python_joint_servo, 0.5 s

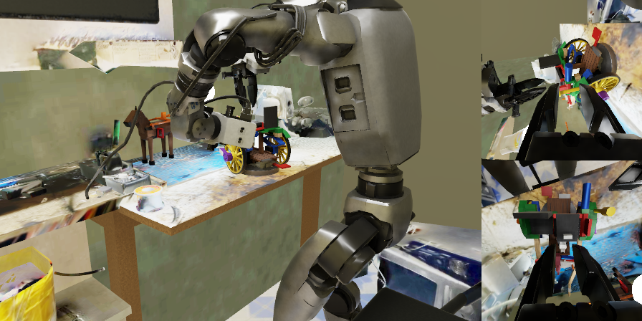R joints -122 -20 108 28 40 -22 74, 253 38 162, -19 1 -98, 27 96 -4, 20. L joints -75 89 -112 4 61 -33 68, 193 133 118, 13 -96 -25, 5 26 -96, 26. Camera -363 749 302, 64 -71 -29, -74 -67 0
right.servo_j([-2.124, -0.354, 1.881, 0.487, 0.691, -0.382, 1.300])
right.gripper.move(0.020)
left.servo_j([-1.305, 1.546, -1.958, 0.064, 1.073, -0.569, 1.182])
left.gripper.move(0.026)

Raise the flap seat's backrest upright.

right.servo_j([-2.141, -0.296, 1.878, 0.538, 0.686, -0.373, 1.314])
right.gripper.move(0.021)
left.servo_j([-1.302, 1.547, -1.963, 0.063, 1.069, -0.569, 1.182])
